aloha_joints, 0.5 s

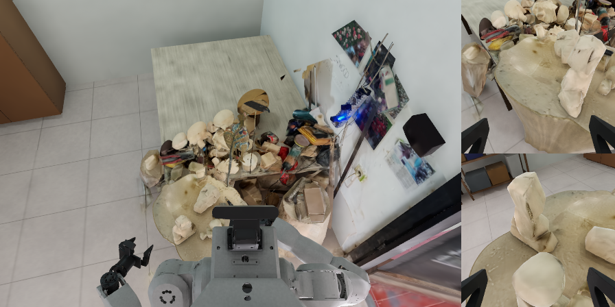R joints -7 -40 49 122 -31 -26 26, 331 96 183, 9 94 -33, 97 -16 -18, 89. L joints -45 -4 55 -134 11 20 69, 214 434 235, 84 -33 -43, -37 -93 -1, 89. Camera -142 28 1487, 56 2 -83, 1 -100 -1
[-0.788, -0.063, 0.968, -2.336, 0.183, 0.347, 1.200, 0.99, -0.128, -0.693, 0.851, 2.123, -0.538, -0.453, 0.459, 0.99]

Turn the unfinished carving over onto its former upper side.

[-0.788, -0.063, 0.968, -2.336, 0.183, 0.347, 1.200, 0.99, -0.298, -0.719, 0.868, 2.134, -0.513, -0.578, 0.595, 1.00]
